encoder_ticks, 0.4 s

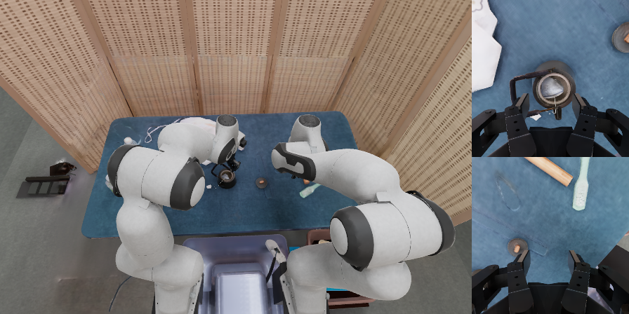R joints 8 -16 -2 -153 -1 137 13, 400 -205 199, 0 0 -100, -78 -62 0, 49. L joints -12 8 -10 -138 4 146 -32, 465 65 128, 1 1 -100, -62 -78 -2, 55. Camera -159 49 1166, 54 -2 -84, 0 -100 2
2145,1867,2023,308,2038,3604,2202,49,1911,2143,1935,480,2094,3714,1689,55

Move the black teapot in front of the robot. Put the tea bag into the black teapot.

2145,1867,2023,308,2038,3604,2202,50,1913,2067,1930,484,2053,3628,1734,55
